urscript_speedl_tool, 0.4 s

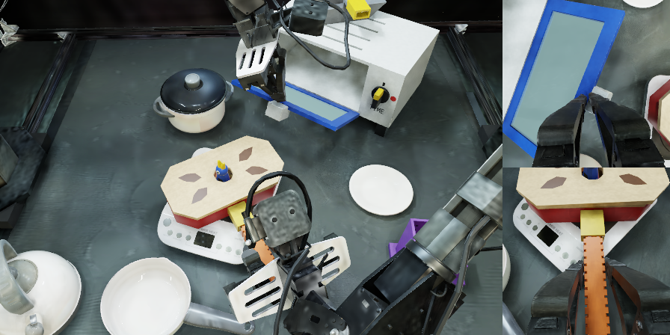R -2 507 277, -38 52 76, 89 0 45, 21. L 38 462 530, 41 91 -7, -17 1 -99, 1. Camera 559, -2 77 63, 100 2 0

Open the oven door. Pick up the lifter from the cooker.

speedl(in_tool([0.000, 0.001, 0.000, 0.00, 0.00, 0.00]), a=5) # right
rq_move(255) # right
speedl(in_tool([-0.022, 0.013, 0.040, -0.02, -0.08, 0.01]), a=5) # left
rq_move(248) # left
